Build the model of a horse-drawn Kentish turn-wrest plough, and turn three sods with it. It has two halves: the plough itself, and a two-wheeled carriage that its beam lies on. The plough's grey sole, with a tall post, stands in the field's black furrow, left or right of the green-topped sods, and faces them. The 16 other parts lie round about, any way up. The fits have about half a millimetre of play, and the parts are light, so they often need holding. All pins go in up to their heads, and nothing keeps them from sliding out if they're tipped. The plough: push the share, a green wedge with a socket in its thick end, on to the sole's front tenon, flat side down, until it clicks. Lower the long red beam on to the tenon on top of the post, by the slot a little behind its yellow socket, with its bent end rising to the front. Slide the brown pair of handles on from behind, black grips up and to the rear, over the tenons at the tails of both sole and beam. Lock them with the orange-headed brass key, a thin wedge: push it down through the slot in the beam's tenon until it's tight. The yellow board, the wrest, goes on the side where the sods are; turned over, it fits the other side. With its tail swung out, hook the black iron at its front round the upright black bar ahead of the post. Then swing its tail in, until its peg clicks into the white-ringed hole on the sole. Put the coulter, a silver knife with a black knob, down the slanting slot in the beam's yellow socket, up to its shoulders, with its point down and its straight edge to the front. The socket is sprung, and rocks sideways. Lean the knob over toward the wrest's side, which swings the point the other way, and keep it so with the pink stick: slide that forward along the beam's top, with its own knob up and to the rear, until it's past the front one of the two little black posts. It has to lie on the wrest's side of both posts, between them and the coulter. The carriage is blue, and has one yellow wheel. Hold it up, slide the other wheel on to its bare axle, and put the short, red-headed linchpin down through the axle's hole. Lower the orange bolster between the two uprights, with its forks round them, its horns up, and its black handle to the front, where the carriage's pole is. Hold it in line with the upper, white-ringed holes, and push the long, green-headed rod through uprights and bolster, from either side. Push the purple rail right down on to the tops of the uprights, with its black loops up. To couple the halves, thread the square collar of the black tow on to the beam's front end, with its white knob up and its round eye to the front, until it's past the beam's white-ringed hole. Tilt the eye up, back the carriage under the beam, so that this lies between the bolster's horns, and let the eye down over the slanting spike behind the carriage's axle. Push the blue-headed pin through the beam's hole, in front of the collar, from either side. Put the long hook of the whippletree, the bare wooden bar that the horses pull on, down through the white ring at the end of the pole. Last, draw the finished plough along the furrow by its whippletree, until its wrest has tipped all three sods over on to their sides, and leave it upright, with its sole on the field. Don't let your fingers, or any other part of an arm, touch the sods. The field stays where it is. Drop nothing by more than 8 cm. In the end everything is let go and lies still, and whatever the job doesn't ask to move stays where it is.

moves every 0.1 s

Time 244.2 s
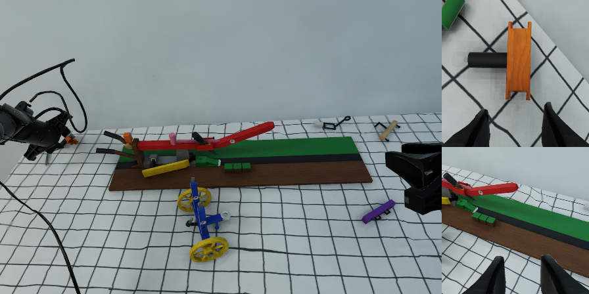C544 R555562316463543582591498542023 L388622394497578563566454560032

R500497501
hold
hold
hold
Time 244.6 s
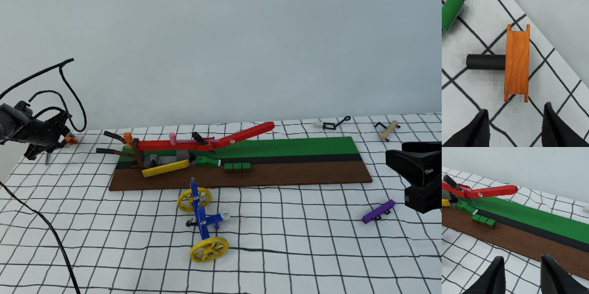C544 R555562316463543582591498542023 L388622394497577563565453560032

hold
hold
hold
hold
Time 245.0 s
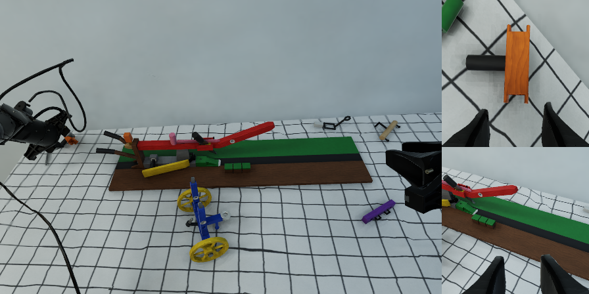C544 R555562316463543582591498542023 L388622394498577563565453560032

L500508505499502500500
L499515512499504500500
L500519515499504500500
L501520515
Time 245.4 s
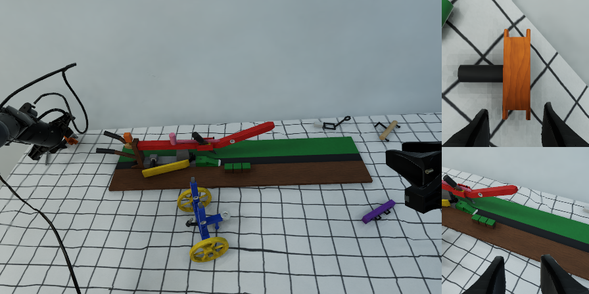C544 R555562316463543582591498542023 L387627398500578563567454558032

L502513509
L503505505
L503500502
L503499502
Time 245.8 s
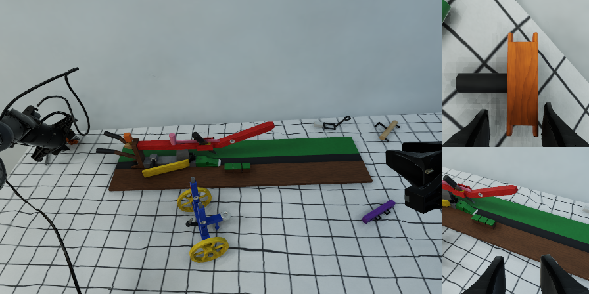C544 R555562316463543582591498542023 L386630399500578563567454558032

L503499501
L503500501
L502500500
hold
L502500500500500500477
L502500500500500500477
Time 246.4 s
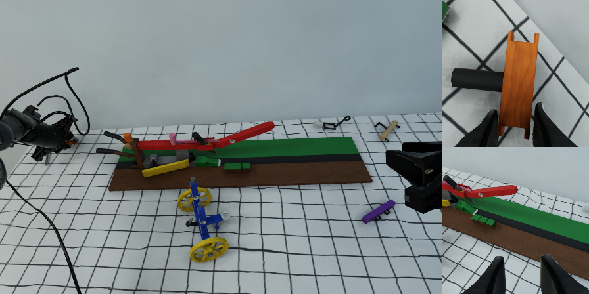C544 R555562316463543582591498542023 L386629399500578563567454558020

L502500500500500500488
L501500500500500500492
L501500500500500500492
L501500500500500500492
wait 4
L501489500
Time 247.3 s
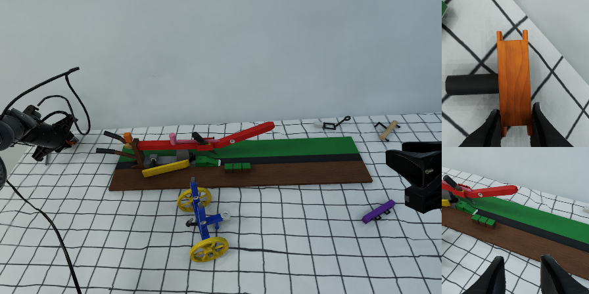C544 R555562316463543582591498542023 L387629399500578563567453558018

L503477501
L521466504502501497490
L537456508505502494490
L554453510507502490490
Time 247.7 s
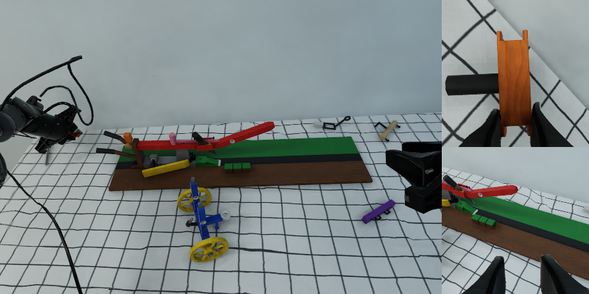C544 R555562316463543582591498542023 L394621400503577564566451557018

L564457508507502487490
R497494515502503502500 L568462503506501485490
R493489531505505504500 L569463500506501484490
R484481550509505509500 L567462497506501484490
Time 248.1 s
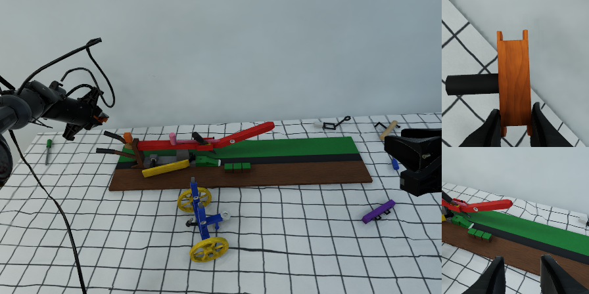C544 R554558321465537586592500538023 L418610401517573567559438552018

R476482563510503510500 L565460496506501485490
R465484566512499512500 L565459492506501484490
R460487566512497513500 L565459489505501484490
R451496560510492515500 L565460485505501483490
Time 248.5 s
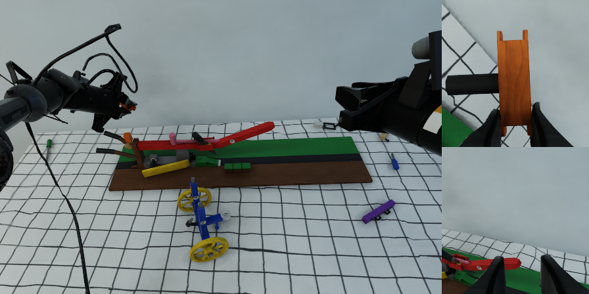C544 R543554344461522589592507538023 L441599398530566569549427548018

R444505554508487516500 L564460483504501483490
R435515542504480519505 L562461478503501483490
R430524534502476518505 L560461475502501482490
R429534521497472519500 L558462471501501482490
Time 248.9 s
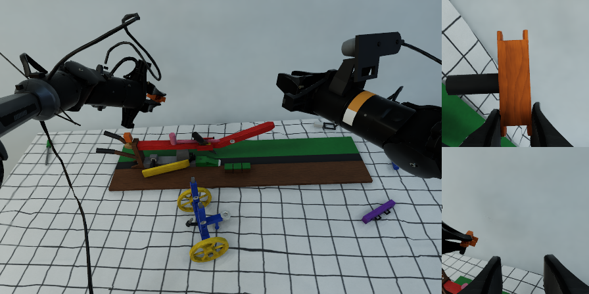C544 R526557358445508583582521553027 L461589391542560569538420546018

R431541512494470519500 L557462468501501481490
R436548499489469518500 L553464466500501481490
R442551491487468517500 L549465465499501482490
R450539497488475513500 L540469469499501484490
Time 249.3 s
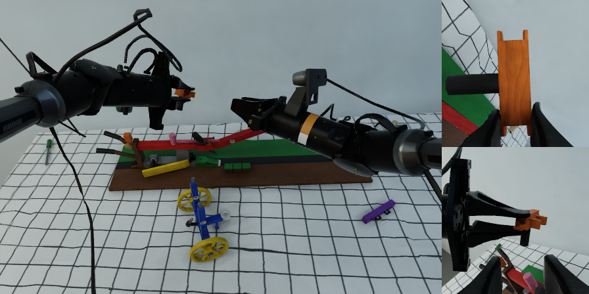C544 R503574362418499558551545573027 L482578377556551566522415547018

R456526505491483509500 L532473472499501486490
R467513511495491504500 L522479478499500489490
R475507512498496501500 L516482483499500491490
R485506507 L508487492500499494490
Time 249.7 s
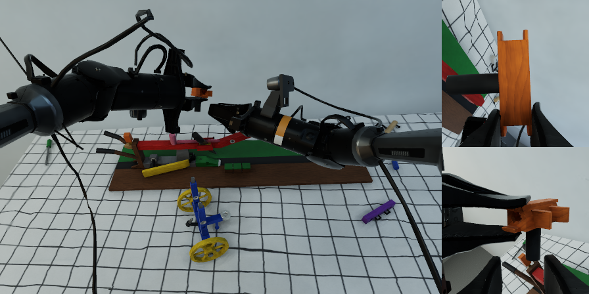C544 R493577365413495549540551576027 L491573369562546564513414549018

R492508503 L503491498501499497490
R496510500498499498500 L499493501
R497510500498499498500 L499493501
R497510499498499498500 L499494501
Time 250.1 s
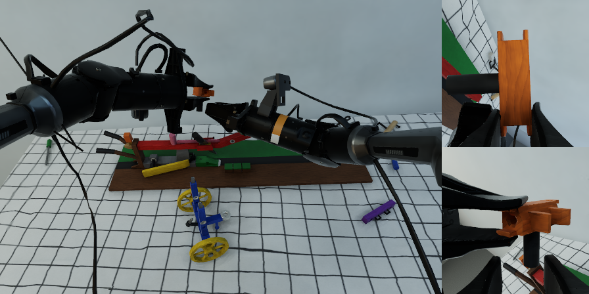C544 R492577366412496548539551576027 L491572369562545564512414549018

R497508499 L499494501
R498505499 L498494501
R499502500 L499496501
L499497501
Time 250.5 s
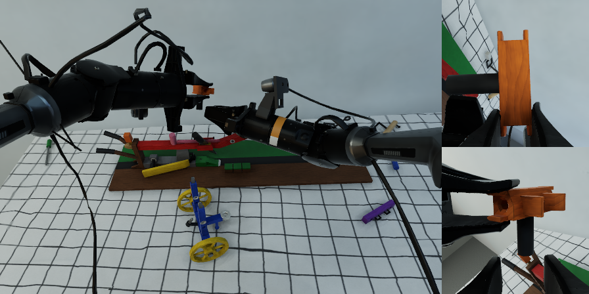C544 R492579366412497548540552576027 L491571369562544564511413549018

L499499501
hold
hold
hold
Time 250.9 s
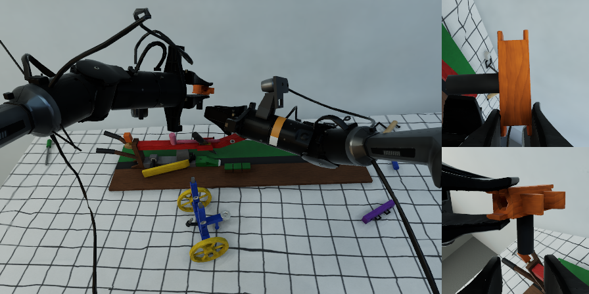C544 R492579366412497548540552576027 L491571369562544565511413549018

R493501505500503499500
R485502510500506498500
R482501512500505498500
R481499512500503499500
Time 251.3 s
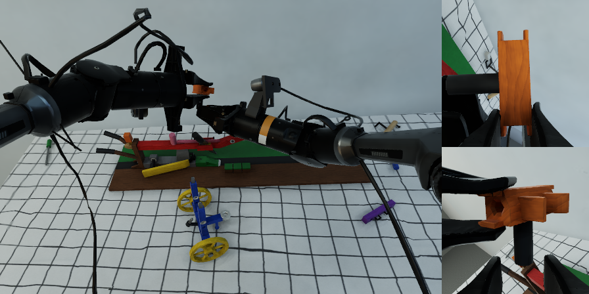C544 R487580368414500551543551574027 L491571369562544565511413548018

R488498508
R496499506
R500499503
hold
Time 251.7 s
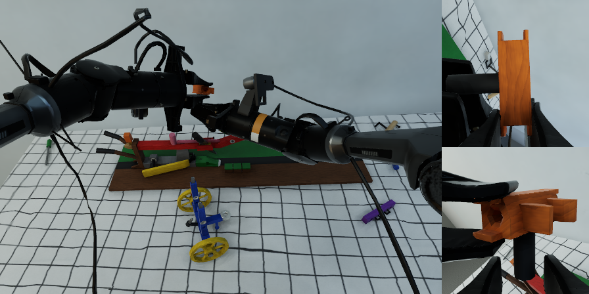C544 R485580370414500551544550574027 L491571369562544565511413548018

hold
R501498501
hold
hold
R500500500500500500479
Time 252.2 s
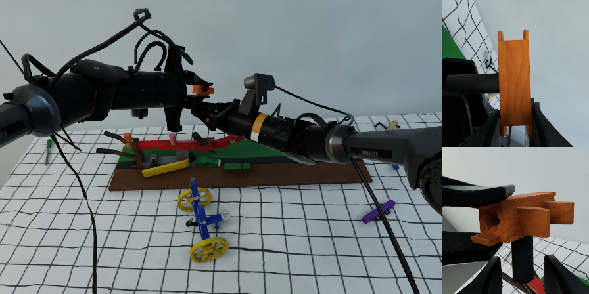C544 R485580370414500552544551574021 L491571369562544565511413548018

R500500500500500500479
R500500500500500500491
R500500500500500500495
R500500500500500500495
R500500500500500500495
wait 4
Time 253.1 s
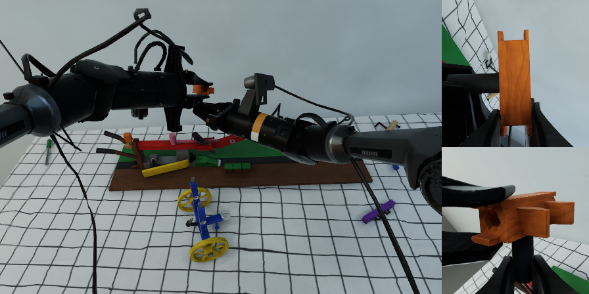C544 R485580370414500552544551574012 L491571369562544565511413548018

L500500500500500500514
L500499500500500500512
L500500500500500500508
hold
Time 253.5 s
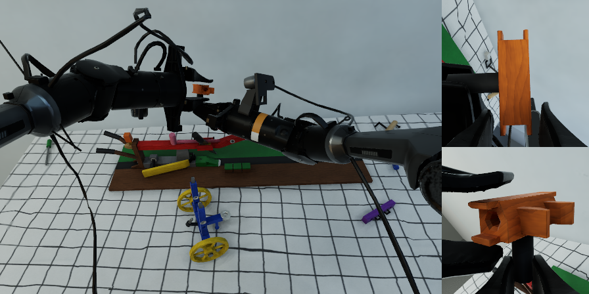C544 R485580370414500552544551574012 L491571369562544565511413548029

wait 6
L491495493
L483490486
L468500497502499508500
L456513512503500516500
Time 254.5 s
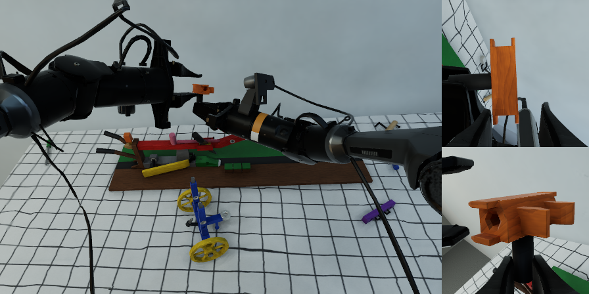C544 R485579370414500552544551574012 L484567368560543567512412546029

L447528527504501525500
L442537536505502529500
L439545538503503530500
L437548536501503530500
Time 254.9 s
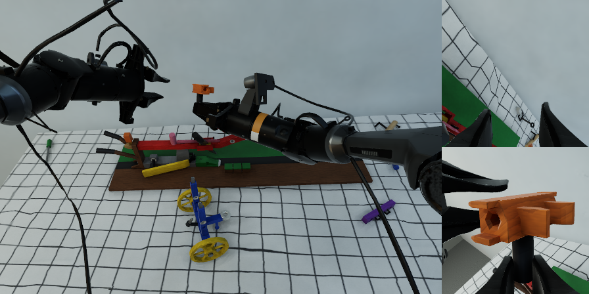C544 R485579370414500552544551574012 L464576380545554571538416540029

L434548531500504530500
L433547527499504529500
L431546522497504528500
L429546519496504528500
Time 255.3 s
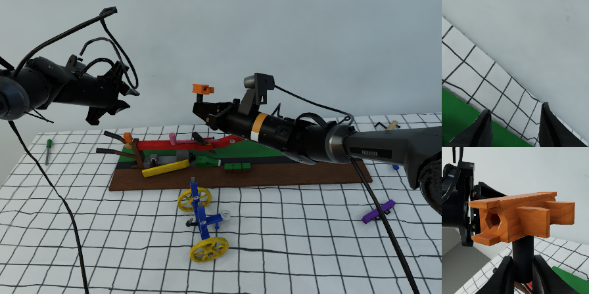C544 R485579370414500552544551574012 L441589390529565571562431537029

L428546514495505527500
L427546511494505526500
L426546506492506525495
L425546502491505524495
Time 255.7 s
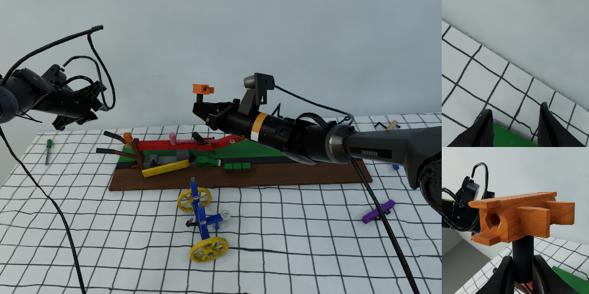C544 R485579370414500552544551574012 L417601394512573567581453536026

L425546497490506523500
L425546493489506523500
L427544489488506522500
L429543486488506520500
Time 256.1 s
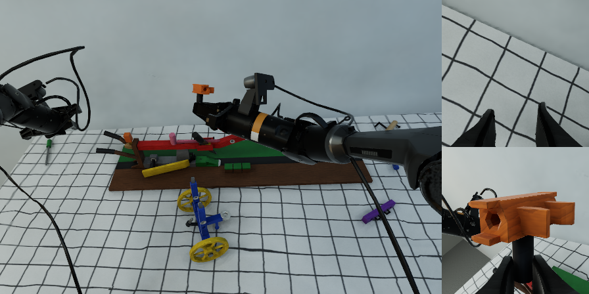C544 R485579370414500552544551574012 L392613393497580560591477534025

L438539484488505517500
L446535483489504514500
L459529485491504511500
L469524487492503508500
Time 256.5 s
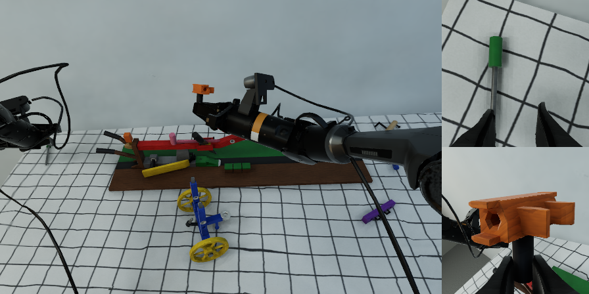C544 R485579370414500552544551574012 L375622389487583554595494532025

L483517492494502505500
L492512494496501502500
L498510496496501501500
L499510496497501500500
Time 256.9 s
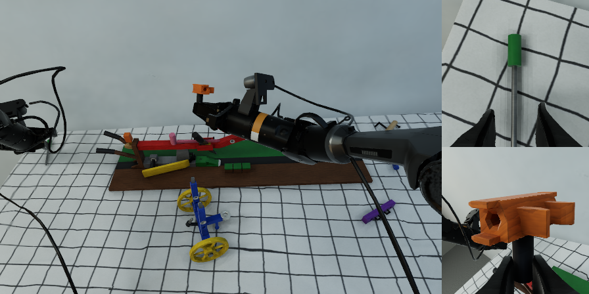C544 R485579370414500552544551574012 L372623388485584553595498530025

L499510496497500500500
L499510496497500500500
L499509496
L500506497
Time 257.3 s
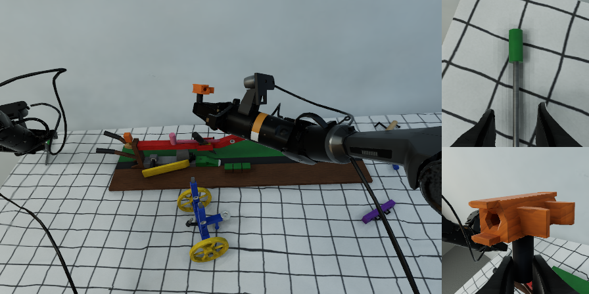C544 R485579370414500552544551574012 L371625388485585551595499530025

L500504498
L500502499
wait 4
L499506503
L497512506
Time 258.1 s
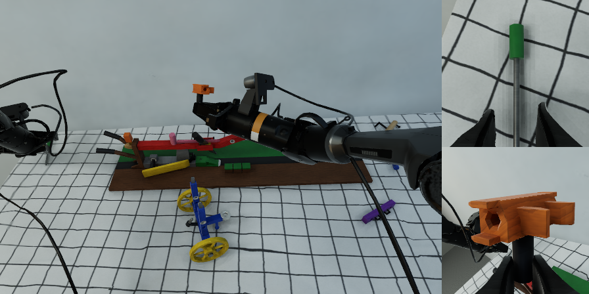C544 R485579370414500552544551574012 L371626387485585550595499530025

L496515509
L496514511500500500500
L496510512
L497508512
